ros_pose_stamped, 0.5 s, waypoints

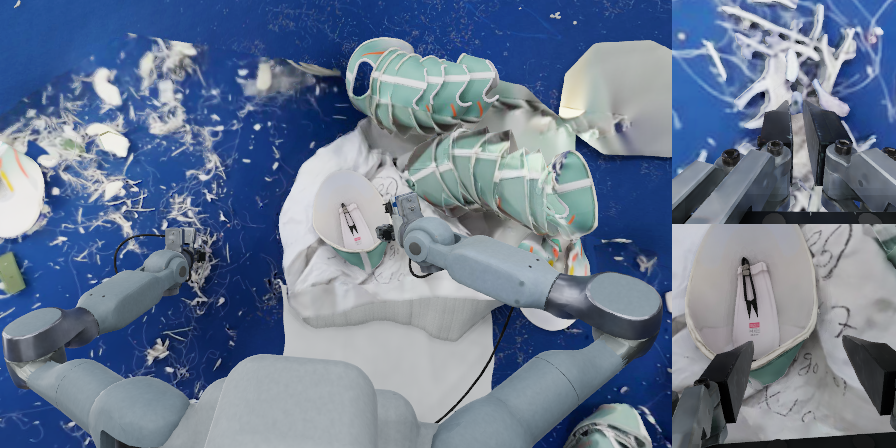R 491 -146 262, 39 16 -91, 37 -93 -1, 60. L 448 388 26, 41 2 -91, 6 -100 0, 9. Camera 73 -33 1529, 31 2 -95, 8 -100 1
right_pose: {position: {x: 0.4907, y: -0.1457, z: 0.2619}, orientation: {x: -0.959, y: -0.185, z: -0.210, w: 0.044}}
right_gripper: {position: 0.0603}
left_pose: {position: {x: 0.4477, y: 0.3875, z: 0.0257}, orientation: {x: -0.978, y: -0.030, z: -0.208, w: 0.006}}
left_gripper: {position: 0.0091}

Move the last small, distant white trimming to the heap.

right_pose: {position: {x: 0.4910, y: -0.1460, z: 0.2610}, orientation: {x: -0.958, y: -0.189, z: -0.211, w: 0.041}}
right_gripper: {position: 0.0612}
left_pose: {position: {x: 0.4457, y: 0.3873, z: 0.0357}, orientation: {x: -0.978, y: -0.029, z: -0.209, w: 0.007}}
left_gripper: {position: 0.0511}
